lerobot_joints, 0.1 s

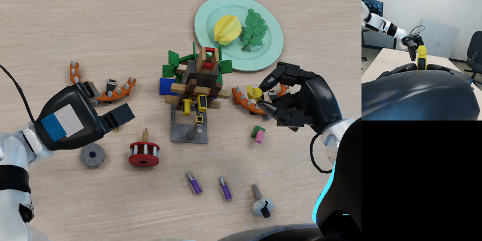R joints -29 -41 10 -45 36 44 -21, 264 -26 260, 4 100 -1, 97 -3 23, 15, tips -33 75 131, -33 95 124, -59 42 53. L joints -27 68 -12 25 78 -52 87, 256 207 184, 35 -59 -73, -1 -78 62, 27, tips 25 66 118, 26 100 120, 54 44 49. Camera 6 210 728, 41 -20 -89, -6 -98 19
{"right_j1.pos": -28.6, "right_j2.pos": -40.8, "right_j3.pos": 9.6, "right_j4.pos": -45.4, "right_j5.pos": 36.1, "right_j6.pos": 44.4, "right_j7.pos": -20.8, "right_grip.pos": 15, "right_thumb_x.pos": -32.6, "right_thumb_y.pos": 75.0, "right_thumb_z.pos": 131.2, "right_index_x.pos": -33.0, "right_index_y.pos": 95.2, "right_index_z.pos": 124.2, "right_middle_x.pos": -59.2, "right_middle_y.pos": 42.2, "right_middle_z.pos": 53.2, "left_j1.pos": -26.5, "left_j2.pos": 67.8, "left_j3.pos": -12.2, "left_j4.pos": 25.4, "left_j5.pos": 77.6, "left_j6.pos": -52.0, "left_j7.pos": 86.6, "left_grip.pos": 28, "left_thumb_x.pos": 25.1, "left_thumb_y.pos": 66.2, "left_thumb_z.pos": 118.4, "left_index_x.pos": 25.5, "left_index_y.pos": 100.4, "left_index_z.pos": 120.5, "left_middle_x.pos": 54.4, "left_middle_y.pos": 44.3, "left_middle_z.pos": 48.7}

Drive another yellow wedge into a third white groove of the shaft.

{"right_j1.pos": -29.8, "right_j2.pos": -35.9, "right_j3.pos": 5.8, "right_j4.pos": -45.0, "right_j5.pos": 46.8, "right_j6.pos": 55.3, "right_j7.pos": -25.6, "right_grip.pos": 0, "right_thumb_x.pos": -32.6, "right_thumb_y.pos": 74.6, "right_thumb_z.pos": 131.3, "right_index_x.pos": -33.1, "right_index_y.pos": 95.4, "right_index_z.pos": 124.3, "right_middle_x.pos": -59.2, "right_middle_y.pos": 42.2, "right_middle_z.pos": 53.2, "left_j1.pos": -26.5, "left_j2.pos": 67.8, "left_j3.pos": -12.2, "left_j4.pos": 25.4, "left_j5.pos": 77.6, "left_j6.pos": -52.0, "left_j7.pos": 86.6, "left_grip.pos": 34, "left_thumb_x.pos": 25.0, "left_thumb_y.pos": 66.7, "left_thumb_z.pos": 118.3, "left_index_x.pos": 25.5, "left_index_y.pos": 100.4, "left_index_z.pos": 120.5, "left_middle_x.pos": 54.4, "left_middle_y.pos": 44.3, "left_middle_z.pos": 48.7}
